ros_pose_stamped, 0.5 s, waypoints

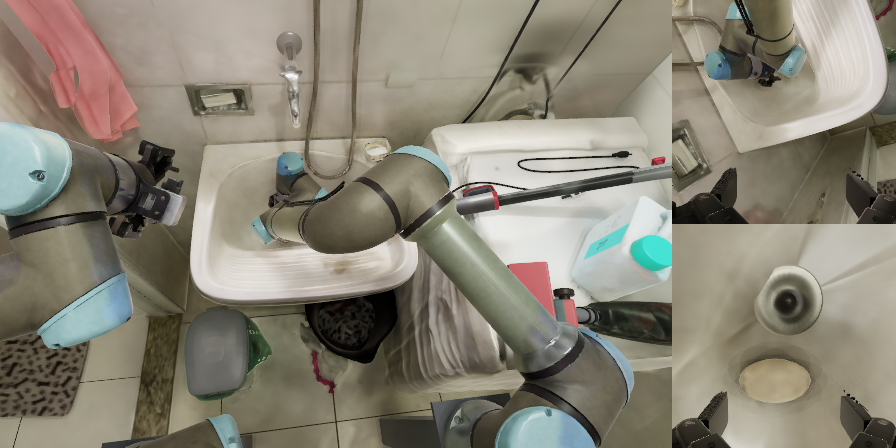R 668 63 -313, -10 13 -99, -82 -58 0, 88. L 440 237 247, 50 -1 -87, -78 43 -45, 87. Camera 80 6 757, 48 -10 -87, -11 -99 6
right_pose: {position: {x: 0.6677, y: 0.0633, z: -0.3131}, orientation: {x: -0.885, y: 0.458, z: 0.074, w: 0.036}}
right_gripper: {position: 0.0875}
left_pose: {position: {x: 0.4397, y: 0.2373, z: 0.2473}, orientation: {x: -0.513, y: 0.819, z: -0.140, w: 0.217}}
left_gripper: {position: 0.0874}

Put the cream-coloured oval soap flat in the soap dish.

right_pose: {position: {x: 0.6650, y: 0.0714, z: -0.3684}, orientation: {x: -0.899, y: 0.435, z: 0.051, w: 0.023}}
right_gripper: {position: 0.0869}
left_pose: {position: {x: 0.4397, y: 0.2373, z: 0.2473}, orientation: {x: -0.513, y: 0.818, z: -0.140, w: 0.217}}
left_gripper: {position: 0.0876}
